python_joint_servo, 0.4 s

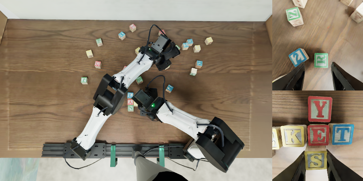R joints 48 90 46 -37 9 48, 208 -62 35, 23 1 -97, 0 -100 0, 29. L joints -38 141 121 -39 13 21, 454 -149 66, 27 -48 -84, -88 -47 -2, 43. Camera 29 18 909, 30 -1 -95, 1 -100 1
right.servo_j([0.838, 1.565, 0.804, -0.638, 0.165, 0.830])
right.gripper.move(0.029)
left.servo_j([-0.665, 2.465, 2.120, -0.680, 0.220, 0.368])
left.gripper.move(0.043)

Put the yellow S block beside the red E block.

right.servo_j([0.828, 1.592, 0.799, -0.634, 0.164, 0.837])
right.gripper.move(0.018)
left.servo_j([-0.681, 2.475, 2.118, -0.672, 0.213, 0.365])
left.gripper.move(0.044)
